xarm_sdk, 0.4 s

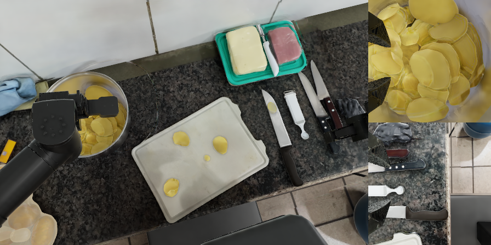R 235 -384 161, 0 0 -100, 0 100 0, 56. L 464 324 70, 4 20 -98, -99 11 -2, 52. Camera 205 54 958, 21 -5 -98, -25 -97 0
right.set_servo_cartesian([234.9, -384.1, 161.4, -180.0, 0.3, 179.9])
right.set_gripper_position(499)
left.set_servo_cartesian([464.2, 323.8, 70.2, -178.8, 11.5, -95.9])
left.set_gripper_position(464)

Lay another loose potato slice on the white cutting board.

right.set_servo_cartesian([235.0, -384.1, 161.4, -180.0, 0.3, 179.9])
right.set_gripper_position(502)
left.set_servo_cartesian([463.6, 322.5, 73.7, -178.6, 11.5, -95.9])
left.set_gripper_position(271)
